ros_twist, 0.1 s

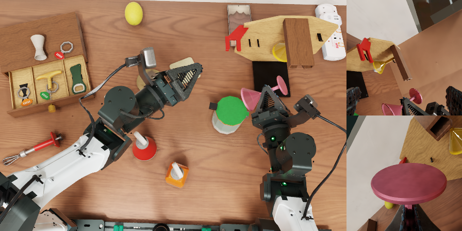R 341 -246 209, 99 11 -9, 1 -67 -75, 8. L 358 -56 275, 65 -76 4, -39 -29 88, 85. Camera 47 -26 869, 32 1 -95, 3 -100 0

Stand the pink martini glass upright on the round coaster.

right_twist: {linear: {x: 0.021, y: 0.080, z: 0.035}, angular: {x: 0.70, y: 0.12, z: 0.06}}
right_gripper: {position: 0.000}
left_twist: {linear: {x: -0.004, y: 0.001, z: 0.000}, angular: {x: 0.00, y: 0.00, z: 0.00}}
left_gripper: {position: 0.085}
